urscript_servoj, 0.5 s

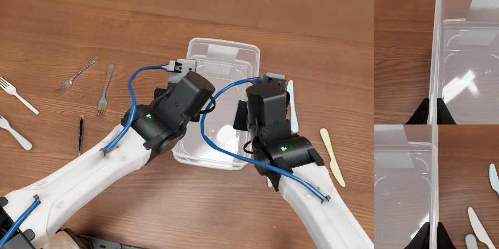R joints 25 90 63 -20 15 18, 408 -117 165, 71 2 -71, 1 -100 -2, 8. L joints -33 98 72 -26 -25 -27, 409 60 167, 71 3 -71, 4 -100 -1, 8. Camera 141 3 754, 30 5 -95, 17 -99 0
servoj([0.4366, 1.5759, 1.0983, -0.3471, 0.2665, 0.3121]) # right
rq_move(234) # right
servoj([-0.5810, 1.7148, 1.2601, -0.4455, -0.4305, -0.4723]) # left
rq_move(234) # left

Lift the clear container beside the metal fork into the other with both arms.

servoj([0.4331, 1.6125, 1.0956, -0.3460, 0.2722, 0.3055]) # right
rq_move(252) # right
servoj([-0.5756, 1.7499, 1.2531, -0.4367, -0.4031, -0.4750]) # left
rq_move(253) # left
